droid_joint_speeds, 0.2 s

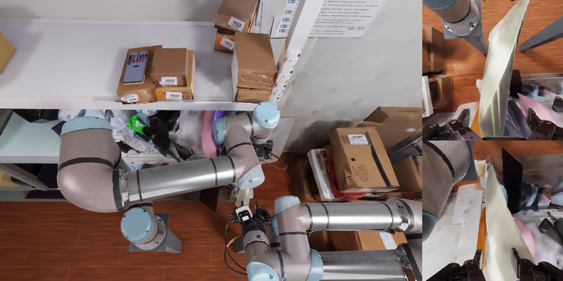R joints 180 -142 144 -86 -140 97, 70 -143 334, 77 -6 -63, 6 100 -2, 47. L joints 14 -91 99 -100 -85 -71, 274 -156 377, 10 -2 -99, 6 100 -2, 87. Camera -132 23 1186, 49 -2 -87, 0 -100 2

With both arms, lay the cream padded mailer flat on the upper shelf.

[0.00, 0.00, 0.00, 0.00, 0.00, 0.00, 0.92, 0.00, -0.02, 0.05, -0.06, 0.00, 0.00, 0.46]
